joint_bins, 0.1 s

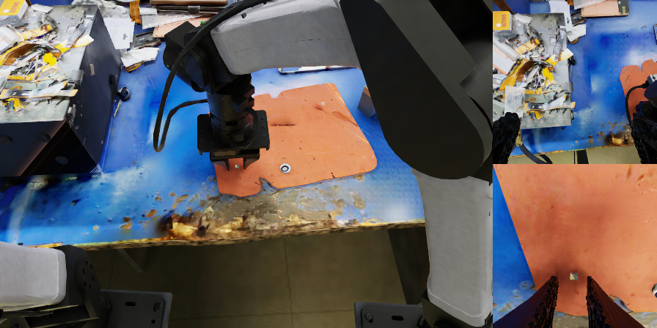R joints 48 117 82 -54 0 41, 248 50 21, 0 1 -100, 12 -99 -1, 27. L joints 12 76 100 -84 7 10, 275 273 318, 49 -1 -87, 0 -100 1, 94. Camera -82 -3 545, 53 6 -85, 6 -100 -3

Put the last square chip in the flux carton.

128 128 128 128 128 128 72 128 128 128 128 128 128 255
